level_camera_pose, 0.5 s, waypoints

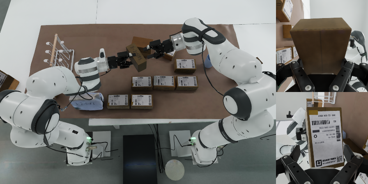R 33 862 584, -94 29 -18, 28 96 5, 88. L -25 885 566, 98 1 19, 2 -100 -1, 79. Camera 1135, -1 93 37, 100 1 0
R508716396406529482528596505088 L494721392598501519502400499079

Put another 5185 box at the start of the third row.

R501717394407530481530595504088 L494721392598501519502400498039
